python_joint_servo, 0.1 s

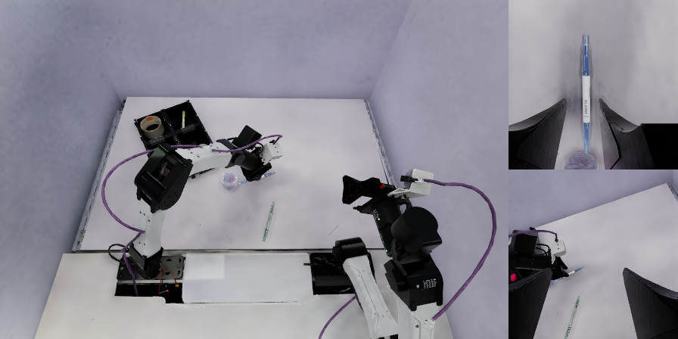R joints 9 11 55 -49 6 23, 136 -287 336, 100 4 -9, 1 -93 -38, 82. L joints -43 119 80 -18 17 25, 333 -41 33, 19 -56 -81, -95 -31 -1, 36. Camera -183 2 942, 51 -3 -86, -2 -100 2
right.servo_j([0.158, 0.198, 0.953, -0.851, 0.103, 0.404])
right.gripper.move(0.082)
left.servo_j([-0.749, 2.070, 1.396, -0.321, 0.291, 0.439])
left.gripper.move(0.036)

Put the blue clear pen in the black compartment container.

left.servo_j([-0.753, 2.083, 1.372, -0.296, 0.281, 0.425])
